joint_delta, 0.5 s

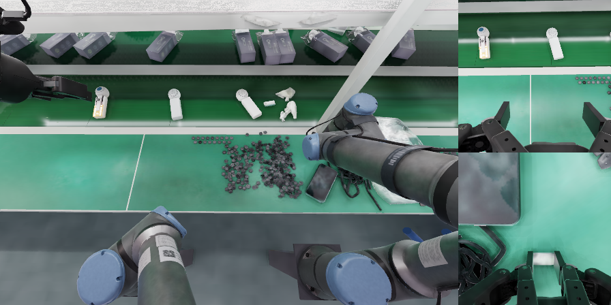R joints -82 -102 -130 -39 90 -141, 445 -382 14, 0 0 -100, 54 84 0, 27. L joints -45 -53 -111 -85 70 41, 371 360 431, 49 1 -87, -1 -100 -1, 88. Camera 73 -8 761, 44 2 -90, 1 -100 -1

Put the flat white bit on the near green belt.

R560532552418500560473
